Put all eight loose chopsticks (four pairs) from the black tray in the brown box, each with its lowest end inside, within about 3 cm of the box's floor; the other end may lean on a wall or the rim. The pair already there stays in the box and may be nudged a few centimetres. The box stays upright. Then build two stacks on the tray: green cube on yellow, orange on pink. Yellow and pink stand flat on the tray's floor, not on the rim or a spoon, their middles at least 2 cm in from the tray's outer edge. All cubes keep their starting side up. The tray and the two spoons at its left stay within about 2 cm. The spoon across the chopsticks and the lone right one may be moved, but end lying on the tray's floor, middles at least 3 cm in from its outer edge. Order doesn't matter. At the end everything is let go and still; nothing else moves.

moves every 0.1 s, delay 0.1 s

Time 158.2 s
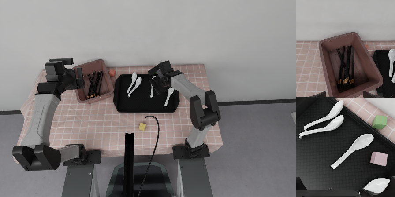C561 R517722379466587536572499569055 L407684374498566575600498504073

R470496423501481500500
R470498425501481500500
R471501427500482500500
R473504430500484500500
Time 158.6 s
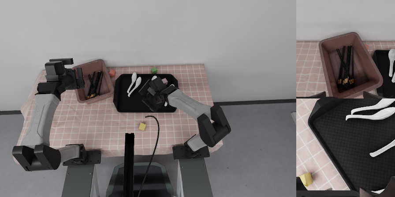C561 R508723355459588526554500584055 L407684374498566575600498504073

R475510439500487500500
R477514449500488500500
R483514471501493501500
R488513486501497501500
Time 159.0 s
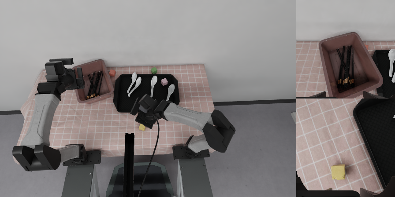C561 R499727334456589514533502594055 L407684374498566575600498504073

R494514497
R498516499
R502512499
R502506499
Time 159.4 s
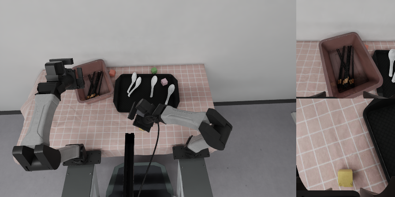C561 R496732332455588513530502595055 L407684374498566575600498504073

R502501500
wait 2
R498505501
R495508501
R493513501
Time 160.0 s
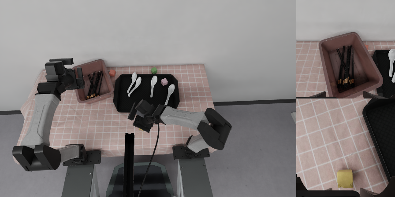C561 R495733332455588514531501595055 L407684374498566575600498504073

R494517500
R494518501
R495517501
R495515502
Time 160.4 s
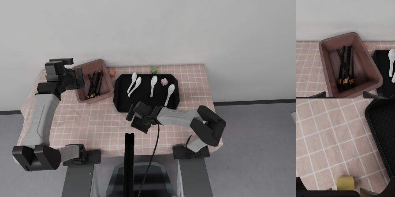C561 R492739333454588514532501595055 L407684374498566575600498504073

R496513501
R498508500
R500504499
hold
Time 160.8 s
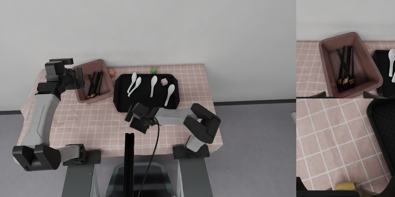C561 R491742333455588514532501595055 L407684374498566575600498504073

hold
hold
R501501500500500500469
R500501500500500500469
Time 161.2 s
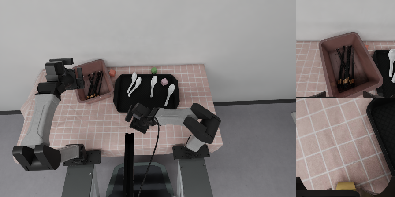C561 R491742333455588514533501595048 L407684374498566575600498504073

R500500500500500500483
hold
hold
hold
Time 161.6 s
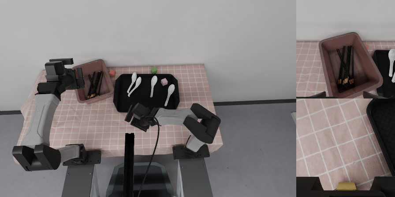C561 R491742333455588515533501595028 L407684374498566575600498504073

R499494501501500502506
R497488502503500504500
R493472505506500509500
R489457507509500513500
R488451508508501513500
R491454507506502510500
R498461517503508505500
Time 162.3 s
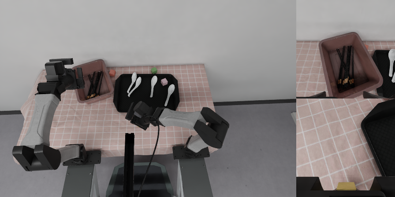C561 R490733334447583519533499594028 L407684374498566575600498504073

R499460531502514504500
R502465553501521504500
R509475570500528502500
R515491577498531499500
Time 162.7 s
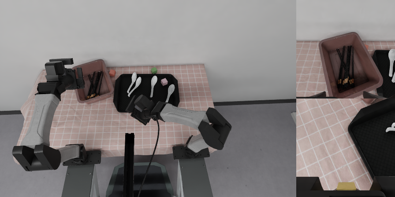C561 R491725346452583528550500587028 L407684374498566575600498504073

R519502576497531498500
R516509567497529498500
R513513558498526499500
R507515540499519500500
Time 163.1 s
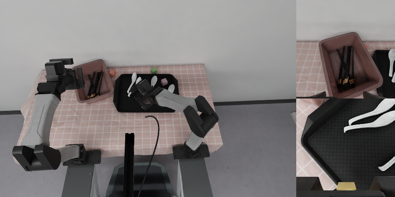C561 R497732366467588535574501567028 L407684374498566575600498504073

R503515527501514501500
R500510518502509502500
R499507514502506502500
R502504509501504501500
